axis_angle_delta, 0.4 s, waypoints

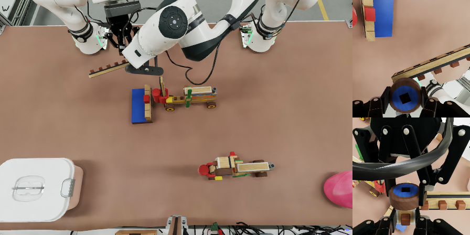R 326 -177 333, 60 14 -79, 54 -80 26, 31. L 349 -158 347, -38 -50 -78, 20 -87 46, 52. Camera 830 28 933, -35 -2 -94, 0 100 -2

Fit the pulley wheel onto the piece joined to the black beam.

right position: 0.2 0.5 0.6; rotation: 0.76 -0.48 0.43 1.1; gripper: 0.0
left position: 0.0 0.5 0.4; rotation: -0.87 0.39 -0.31 0.4; gripper: 1.1
